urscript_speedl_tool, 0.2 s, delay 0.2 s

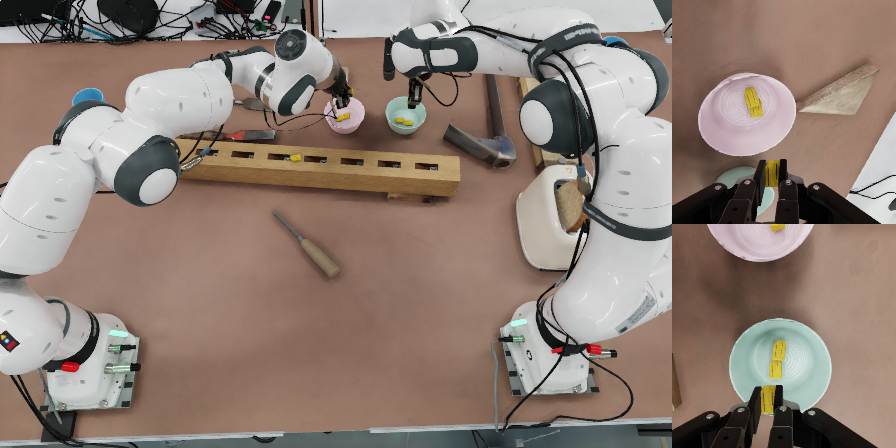R 221 972 843, 2 100 -3, 8 2 100, 16. L 36 944 854, 35 84 41, -19 -36 91, 16. Camera 1073, 1 90 43, 100 -1 0

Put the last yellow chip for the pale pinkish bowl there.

speedl(in_tool([0.000, 0.000, 0.000, -0.01, 0.03, -0.02]), a=5) # right
rq_move(255) # right
speedl(in_tool([0.000, 0.000, 0.002, 0.00, 0.00, 0.00]), a=5) # left
rq_move(255) # left
